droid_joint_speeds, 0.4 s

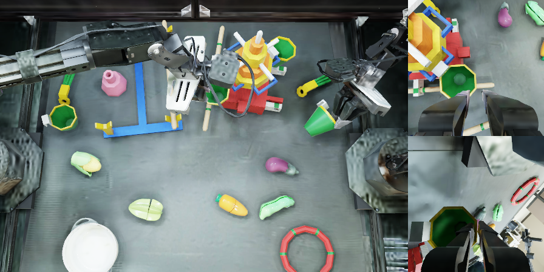R joints -78 -6 52 34 81 -102, 99 -330 89, -58 42 -70, -81 -26 52, 3. L joints 20 16 -6 -14 59 38, 137 -25 172, -8 -41 -91, -97 23 -2, 14. Camera -151 -21 908, 26 0 -97, 0 -100 0

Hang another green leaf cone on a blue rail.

[0.29, -0.06, -0.35, -0.15, 0.05, 0.34, 1.00, 0.21, -0.15, 0.23, -0.18, 0.15, 0.56, 0.68]
